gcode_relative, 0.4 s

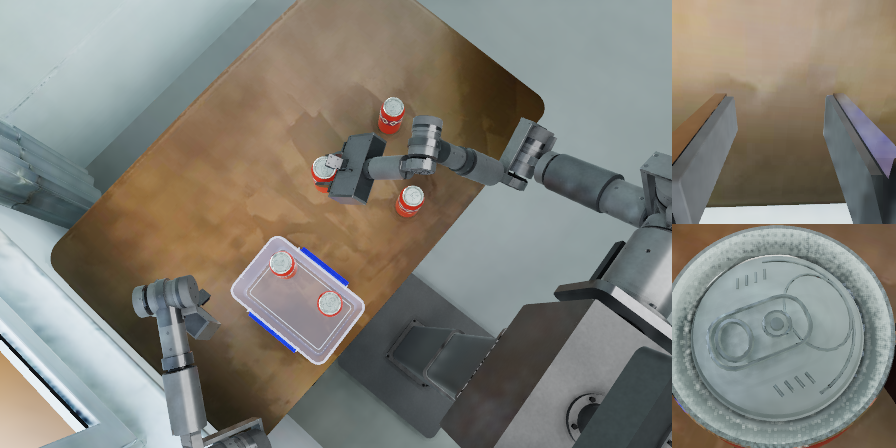R 578 -149 222, 62 22 -75, 35 -94 1, 65. L 600 298 151, -10 0 -100, -99 -3 10, 33. Camera 337 107 1316, 13 -15 -98, -78 -63 0

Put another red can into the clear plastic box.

T1 G91 G1 X-46.3 Y99.1 Z10.9 A-0.1 B0.1 C6.9 S23.4
T2 G91 G1 X0.0 Y0.0 Z0.0 A0.0 B0.0 C0.0 S32.3
